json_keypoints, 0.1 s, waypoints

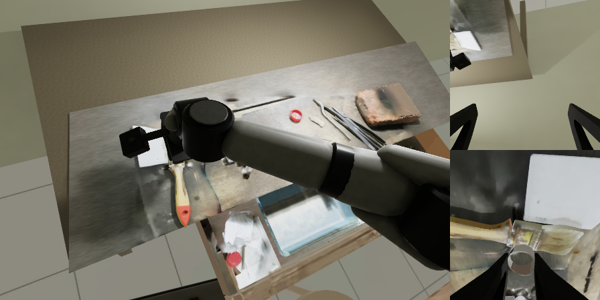R 481 -31 52, 0 -1 -100, 99 10 0, 23. L 282 244 336, 58 1 -82, 1 100 3, 89. Camera 248 45 579, 38 -29 -88, -22 -95 22
{"right": {"points": [480.1, -30.3, 171.9, 459.1, -33.2, 51.8, 502.0, -28.8, 52.0]}, "left": {"points": [212.8, 242.3, 434.4, 282.7, 298.6, 337.8, 281.6, 189.5, 335.1]}}

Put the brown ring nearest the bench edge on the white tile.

{"right": {"points": [505.1, 35.4, 172.1, 488.4, 34.3, 52.1, 521.2, 36.7, 52.0]}, "left": {"points": [211.9, 240.8, 432.6, 281.8, 297.0, 336.1, 280.8, 188.0, 333.4]}}
